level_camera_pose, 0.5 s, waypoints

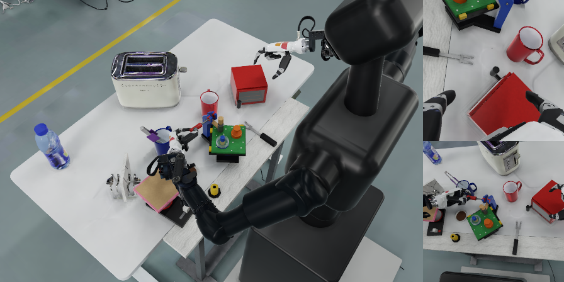R 197 935 1025, -55 74 -38, -76 -26 60, 81, tips -15 81 203, -18 183 213, -23 117 143, -43 121 142, -62 127 142. L -66 1002 785, 73 4 68, -60 49 62, 17, tips 1 127 182, 6 170 183, 14 135 130, 34 139 128, 53 146 128. Camera 1135, 0 81 59, 100 0 0
R549734506445574462424474560081t500500500i500500500m500500500r500500500l500500500 L484750446573504568440549562017t500500500i500500500m500500500r500500500l500500500

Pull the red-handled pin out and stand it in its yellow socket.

R549734506445574462424474560085 L482750445573504568439549562000
